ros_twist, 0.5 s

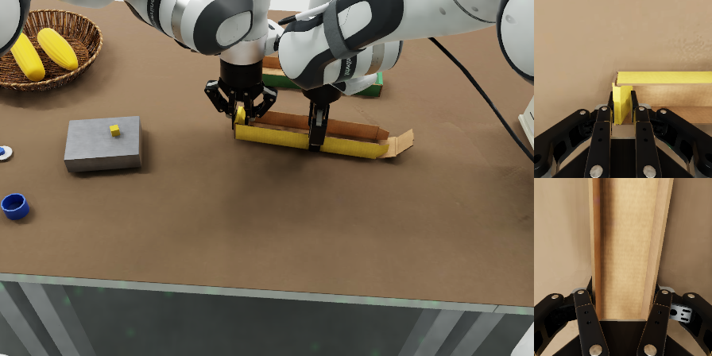R 498 -120 9, -1 0 -100, -100 8 1, 55. L 512 25 23, 0 0 -100, -14 -99 0, 22. Camera -246 -17 721, 66 -1 -75, 3 -100 4

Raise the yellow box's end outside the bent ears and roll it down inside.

right_twist: {linear: {x: -0.001, y: 0.001, z: 0.000}, angular: {x: 0.00, y: 0.00, z: 0.00}}
right_gripper: {position: 0.056}
left_twist: {linear: {x: 0.000, y: 0.000, z: 0.000}, angular: {x: 0.01, y: 0.00, z: -0.01}}
left_gripper: {position: 0.011}
